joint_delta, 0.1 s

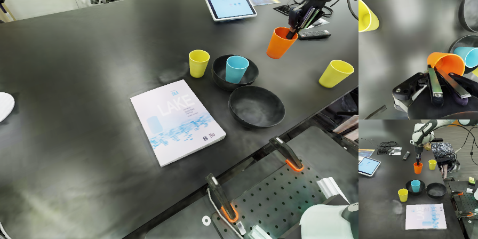R joints -23 25 -16 -113 20 133 -43, 482 -353 163, 5 13 -99, 16 98 14, 6. Camera 145 276 469, 51 -30 -81, -47 -88 3

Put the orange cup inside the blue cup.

R585394496404449501621494
